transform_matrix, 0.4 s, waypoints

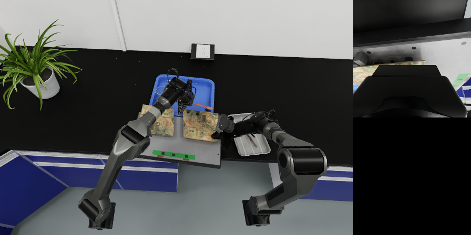R 300 -164 65, 22 59 -78, -94 33 -2, 0. L 471 -48 106, 41 -22 -89, -83 31 -46, 7. Camera -146 27 866, 57 -2 -82, -2 -100 1
right matrix: -0.244 -0.943 0.225 0.300 -0.739 0.331 0.587 -0.164 -0.628 -0.023 -0.778 0.065; gripper: 0.000
left matrix: -0.380 -0.829 0.410 0.471 -0.923 0.314 -0.220 -0.048 0.054 -0.462 -0.885 0.106; gripper: 0.007

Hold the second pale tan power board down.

right matrix: -0.241 -0.946 0.217 0.296 -0.751 0.323 0.575 -0.166 -0.614 -0.024 -0.789 0.057
left matrix: -0.383 -0.827 0.413 0.471 -0.922 0.314 -0.225 -0.048 0.056 -0.467 -0.883 0.108; gripper: 0.000
